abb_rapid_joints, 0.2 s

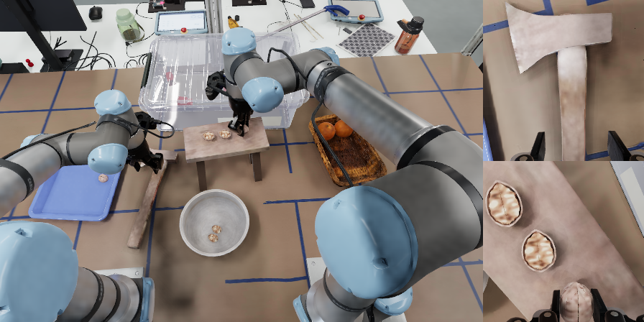R joints 109 -82 97 -105 -92 -41, 468 -75 222, 0 0 -100, 87 -49 0, 32. L joints -90 -88 -126 -56 90 13, 408 241 112, 0 0 -100, -23 -97 0, 60. Camera -82 -43 935, 52 -3 -85, -6 -100 -1
T_ROB_R: MoveAbsJ [109.5,-82.0,97.1,-104.9,-91.6,-41.1], vmax, fine, tool0;
T_ROB_R: g_MoveTo 31.6;
T_ROB_L: MoveAbsJ [-90.1,-88.2,-126.2,-56.3,90.3,12.9], vmax, fine, tool0;
T_ROB_L: g_MoveTo 59.9;

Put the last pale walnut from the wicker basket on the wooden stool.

T_ROB_R: MoveAbsJ [109.4,-81.6,98.2,-106.5,-91.5,-41.1], vmax, fine, tool0;
T_ROB_R: g_MoveTo 0.0;
T_ROB_L: MoveAbsJ [-90.2,-95.3,-130.8,-44.7,90.3,12.8], vmax, fine, tool0;
T_ROB_L: g_MoveTo 60.1;
